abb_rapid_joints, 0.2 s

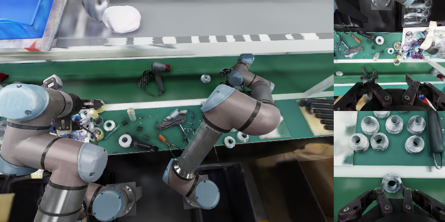R joints 53 -53 83 -116 -93 -36, 615 -525 50, -7 -1 -100, 0 100 -1, 54. L joints 72 -125 112 -101 -81 -15, 375 271 407, 44 3 -90, 0 100 3, 87. Camera 73 -3 968, 41 -8 -91, -9 -99 5
T_ROB_R: MoveAbsJ [52.8,-53.4,83.1,-116.5,-93.0,-36.4], vmax, fine, tool0;
T_ROB_R: g_MoveTo 54.3;
T_ROB_L: MoveAbsJ [71.6,-125.2,112.5,-101.4,-80.6,-15.3], vmax, fine, tool0;
T_ROB_L: g_MoveTo 86.9;

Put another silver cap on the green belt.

T_ROB_R: MoveAbsJ [52.7,-52.6,84.1,-118.2,-92.8,-36.5], vmax, fine, tool0;
T_ROB_L: g_MoveTo 87.6;
